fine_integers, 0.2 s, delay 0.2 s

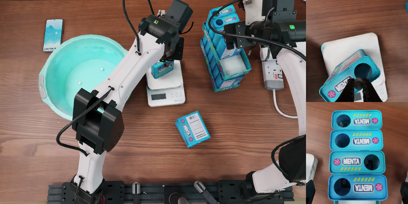R 449 -203 240, 57 16 -80, 27 -96 -1, 88. L 425 8 162, 32 -7 -94, -13 -99 3, 8. Camera 25 43 903, 30 1 -95, -1 -100 -2
44939,-20267,23996,-28740,-3868,-9461,8781,42483,806,16216,30421,-1989,5157,786

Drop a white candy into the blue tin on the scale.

44942,-20239,24009,-28740,-3889,-9486,8820,42739,83,15706,30487,-2181,5500,0
